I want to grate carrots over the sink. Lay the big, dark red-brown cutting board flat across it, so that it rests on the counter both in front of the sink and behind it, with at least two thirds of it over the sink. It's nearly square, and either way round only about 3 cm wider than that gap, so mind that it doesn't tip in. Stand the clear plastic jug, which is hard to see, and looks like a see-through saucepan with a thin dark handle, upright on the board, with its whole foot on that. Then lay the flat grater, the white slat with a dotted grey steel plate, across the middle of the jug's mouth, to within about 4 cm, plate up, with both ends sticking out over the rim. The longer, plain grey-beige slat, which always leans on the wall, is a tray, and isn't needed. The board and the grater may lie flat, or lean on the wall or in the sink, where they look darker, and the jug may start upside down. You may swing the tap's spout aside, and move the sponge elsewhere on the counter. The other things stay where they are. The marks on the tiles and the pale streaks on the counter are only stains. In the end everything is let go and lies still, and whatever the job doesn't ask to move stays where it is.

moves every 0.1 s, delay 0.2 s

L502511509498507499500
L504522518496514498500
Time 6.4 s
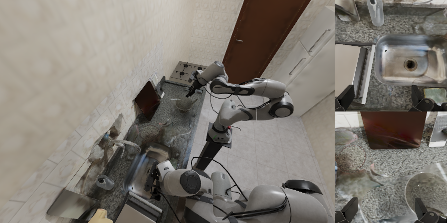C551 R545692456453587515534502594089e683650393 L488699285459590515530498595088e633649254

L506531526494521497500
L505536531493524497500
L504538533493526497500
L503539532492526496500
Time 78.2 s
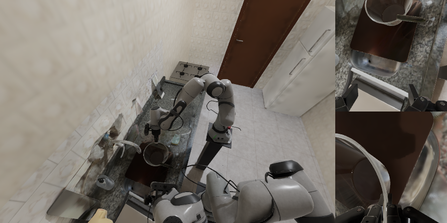C551 R481767373500593463494537593007e575637421 L491713272480592534597523496080e623637269

R502498500
R501498500
hold
hold
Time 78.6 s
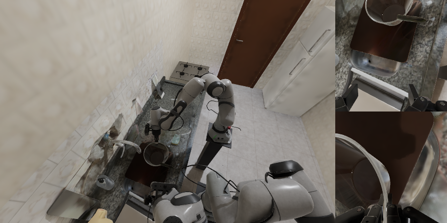C551 R481767373499593463494537593007e576637421 L491713272480592534597523496080e623637269

hold
hold
hold
hold
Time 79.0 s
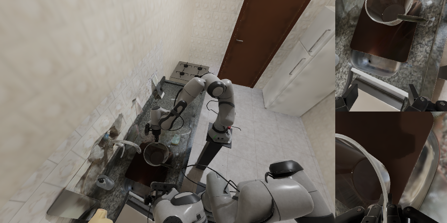C551 R481766373499593463494537593007e576637421 L491713272480592534597523496080e623637269

hold
R501500500500500499529
R500500500500500499529
R501501500500500499527
R501502500500500499517
R502503500500500499508
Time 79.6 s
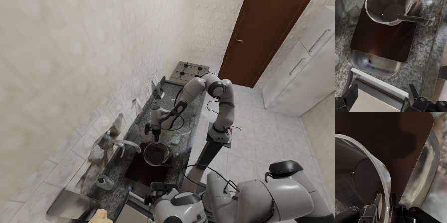C551 R481766373499593463494537593023e576637421 L491713272480592534597523496080e623637269

R502503500
R501503500
R501503500
R500503500
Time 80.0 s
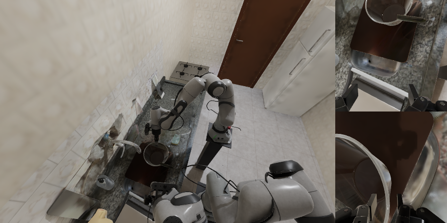C551 R481766373499593463494537593036e576636420 L491713272480592534597523496080e623637269

R500503500
R500503500
R499502500
R499485507
R499468514
R499461527504503501500
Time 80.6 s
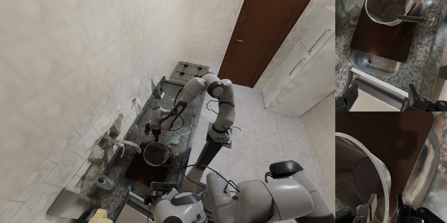C551 R482766373500593463494537593036e577636420 L491713272480592534597523496080e623637269

R499459537507505502500
R501471546511509503507
R504486550514511504507
R507497545514511503500
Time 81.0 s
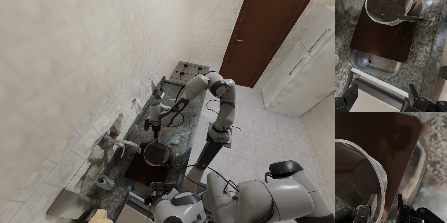C551 R480758380497594466497534594037e581633420 L491713272480592534597523496080e623637269

R507503545515512504500
R505505546516512505500
R503504541515511505500
R503503542515512506509
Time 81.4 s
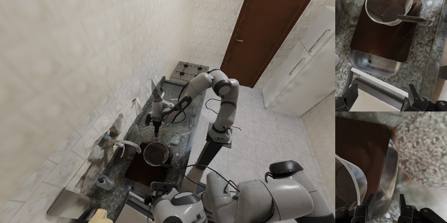C551 R481757394493597478507522597043e586630419 L491713272480592534597523496080e623637269

R502502544516512507509
R502501540515511506506
R502501541515511506504
R502501542515512506500
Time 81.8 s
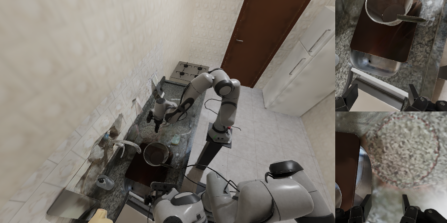C551 R481759407487599494518508598052e588630419 L491713272480592534597523496080e623637269

R501501537513511506500
R501501538513511507505
R501502540514511507505
R501502535513510506500
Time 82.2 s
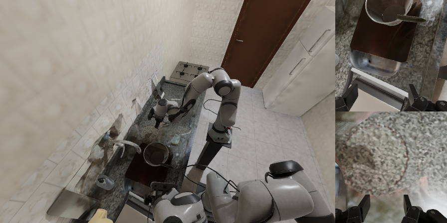C551 R481761420484598511530494595057e588629419 L491713272480592534597523496080e623637269

R500503536513511506500
R499504538513511506500
R498505534512510506500
R498508537513510505508
